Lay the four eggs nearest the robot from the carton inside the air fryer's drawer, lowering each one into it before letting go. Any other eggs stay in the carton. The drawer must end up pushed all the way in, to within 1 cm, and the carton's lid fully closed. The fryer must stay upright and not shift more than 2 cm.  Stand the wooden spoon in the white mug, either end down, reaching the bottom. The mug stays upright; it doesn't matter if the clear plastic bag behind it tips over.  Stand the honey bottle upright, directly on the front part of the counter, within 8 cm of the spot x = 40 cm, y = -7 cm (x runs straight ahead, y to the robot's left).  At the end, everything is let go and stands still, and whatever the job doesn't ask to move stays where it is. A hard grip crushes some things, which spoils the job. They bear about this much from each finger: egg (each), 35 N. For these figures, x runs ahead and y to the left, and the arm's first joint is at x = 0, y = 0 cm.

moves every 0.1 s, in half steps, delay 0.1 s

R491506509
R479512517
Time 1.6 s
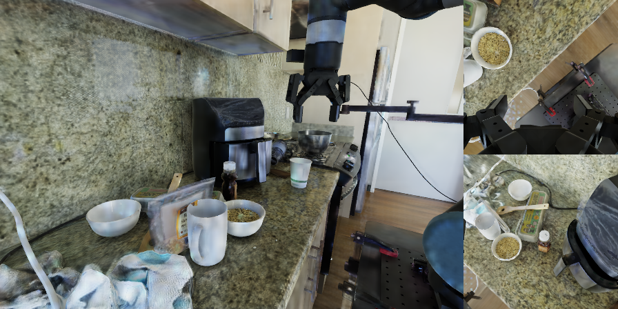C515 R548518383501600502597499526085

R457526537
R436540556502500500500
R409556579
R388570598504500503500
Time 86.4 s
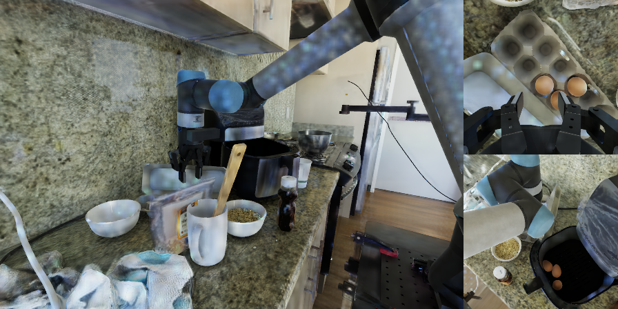C515 R468566417495600506426501433046

R490542497
R495526495
R497516496
R499510496
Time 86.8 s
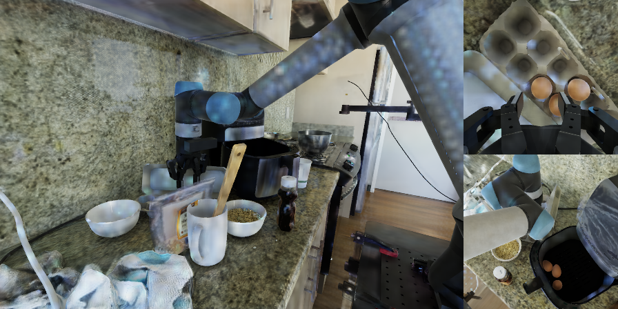C515 R467572417495600506426501433046

R499508496
R499506496
R499504496
hold
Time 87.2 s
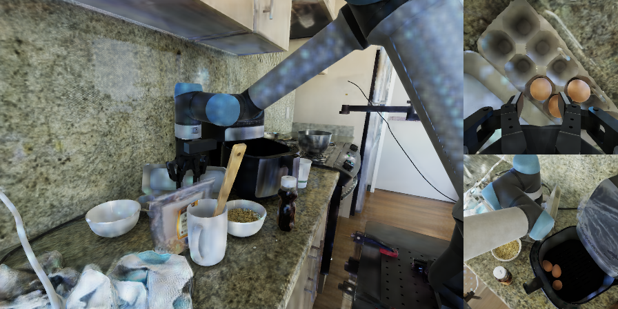C515 R466572417495600506426500433046

hold
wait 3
R502512502
R502526502
R501538504
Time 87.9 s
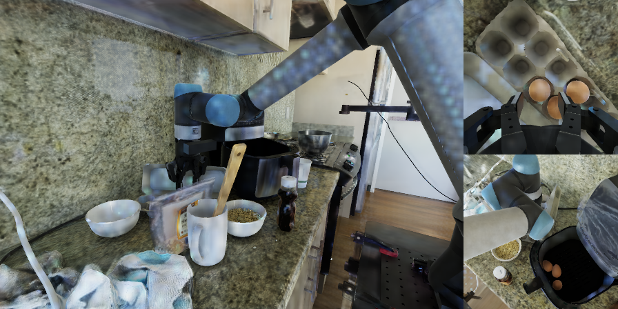C515 R466573416495600506426500433046

R499548504
R499548504
R499546504
R499534504
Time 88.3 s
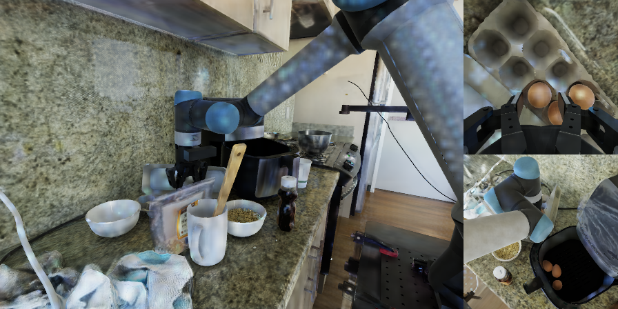C515 R466578416495600506426500433046

R501522504
R501512504
R501506504
R501504504
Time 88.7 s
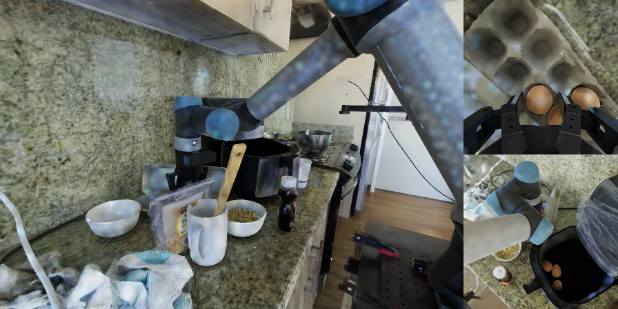C515 R466581417495600506426500433046

hold
hold
hold
hold
R500498500500500500487
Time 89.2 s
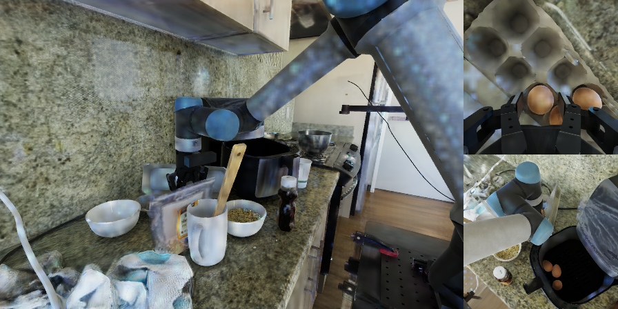C515 R466582417495600506426500433046

R500498498500500500487
R500498498500500500487
hold
hold
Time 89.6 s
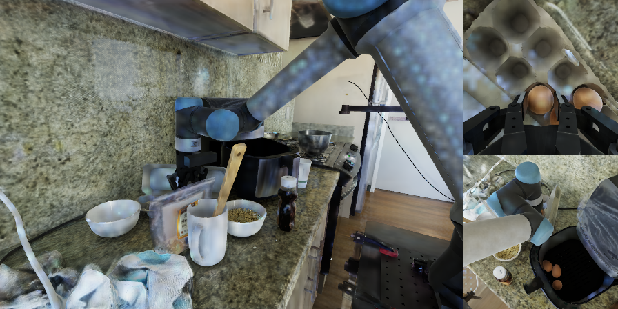C515 R466582417495600506426500433034

hold
R500486498
R500474498
R503452496
R503430496
R501426496
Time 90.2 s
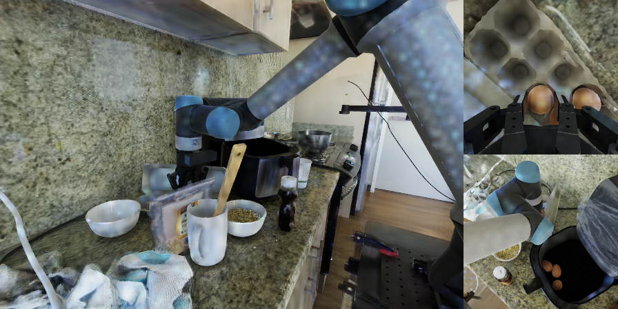C515 R467579417496600506426500433034

R498430498
R498446500
R496462499
R496474501
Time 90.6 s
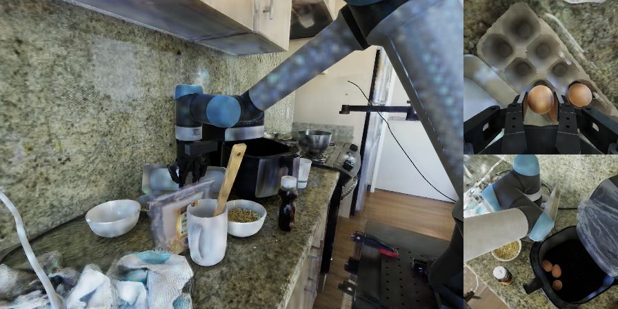C515 R467573416496600505426501433034

R496482501
R496486501
R496486501
R496488501
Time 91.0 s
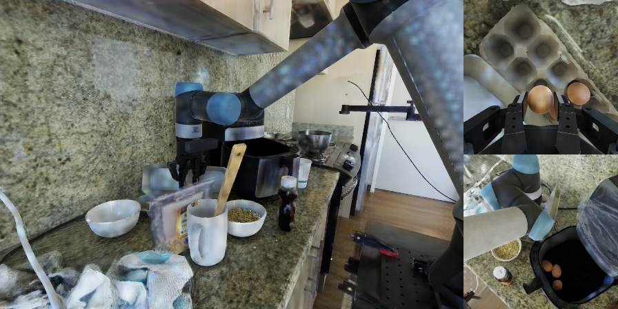C515 R467572416496600506426500433034

R496492501
R498494502
hold
hold
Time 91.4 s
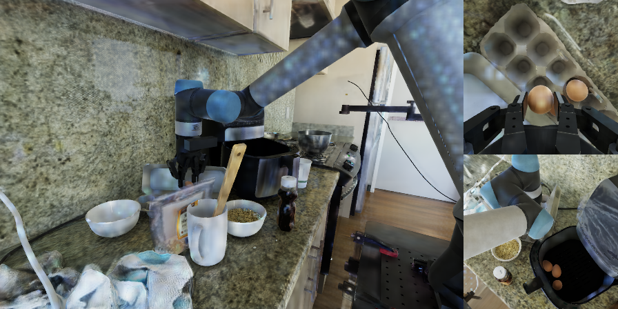C515 R467570416495600506426500433034

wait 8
R500488500
R502474500
R520442505
R537414509502502500500
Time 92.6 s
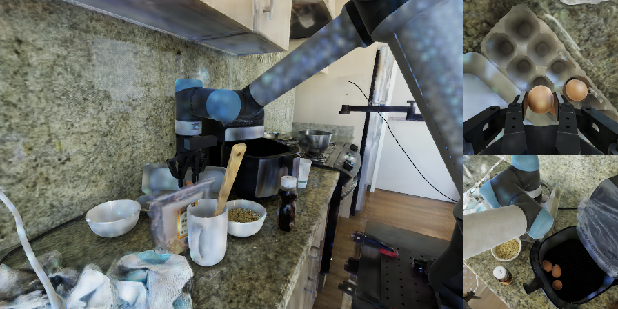C515 R467569416495600506426500433034

R566380517502504502500
R590356524504506503500
R609340527504508503500
R623332529506508503500
